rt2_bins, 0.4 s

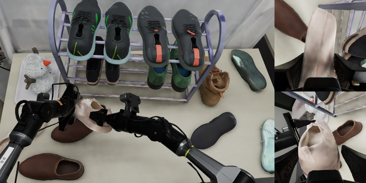R 269 43 274, 38 74 -56, 8 -63 -77, 99. L 333 145 232, 41 -34 -85, 84 -22 50, 65. Camera -3 6 1046, 43 -10 -90, -5 -99 9

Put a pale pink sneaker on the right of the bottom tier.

0 128 128 130 129 128 127 139 128 128 128 128 128 128 195
